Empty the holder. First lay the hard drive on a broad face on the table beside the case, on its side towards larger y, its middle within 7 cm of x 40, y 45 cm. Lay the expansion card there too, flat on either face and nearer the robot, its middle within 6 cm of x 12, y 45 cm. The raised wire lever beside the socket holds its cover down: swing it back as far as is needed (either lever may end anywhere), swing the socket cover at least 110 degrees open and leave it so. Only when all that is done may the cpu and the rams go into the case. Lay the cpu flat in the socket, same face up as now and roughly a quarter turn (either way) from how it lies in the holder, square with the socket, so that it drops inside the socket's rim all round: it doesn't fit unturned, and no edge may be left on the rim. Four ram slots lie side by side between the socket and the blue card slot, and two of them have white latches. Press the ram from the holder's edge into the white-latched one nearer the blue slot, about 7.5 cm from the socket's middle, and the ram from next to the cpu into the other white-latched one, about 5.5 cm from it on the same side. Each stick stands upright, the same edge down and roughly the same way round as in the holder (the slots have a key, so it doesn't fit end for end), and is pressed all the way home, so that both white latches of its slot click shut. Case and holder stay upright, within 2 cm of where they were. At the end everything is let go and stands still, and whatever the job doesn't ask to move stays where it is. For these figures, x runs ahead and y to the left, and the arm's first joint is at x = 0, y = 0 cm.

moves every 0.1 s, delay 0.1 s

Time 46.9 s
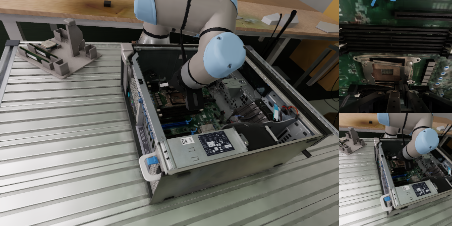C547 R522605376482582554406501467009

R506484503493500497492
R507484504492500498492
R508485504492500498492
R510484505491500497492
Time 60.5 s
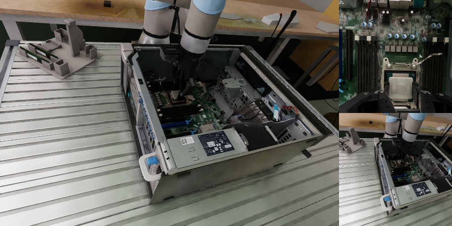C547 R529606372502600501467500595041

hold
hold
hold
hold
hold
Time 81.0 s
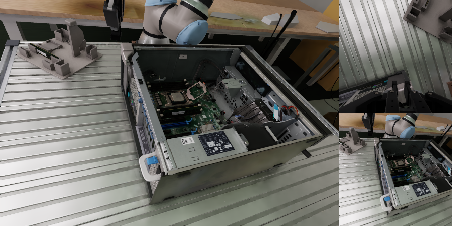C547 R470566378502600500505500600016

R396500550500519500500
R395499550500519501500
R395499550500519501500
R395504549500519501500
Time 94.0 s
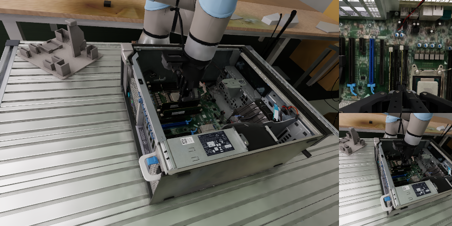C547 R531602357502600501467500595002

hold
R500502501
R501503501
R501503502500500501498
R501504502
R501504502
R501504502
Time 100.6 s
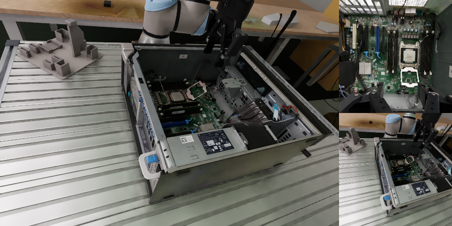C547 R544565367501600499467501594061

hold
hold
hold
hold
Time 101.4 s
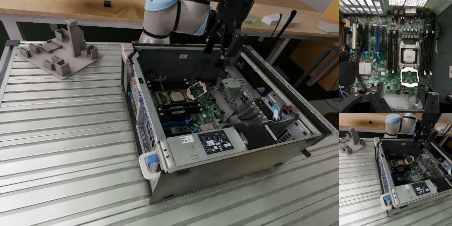C547 R544565367501600500467501594061

done
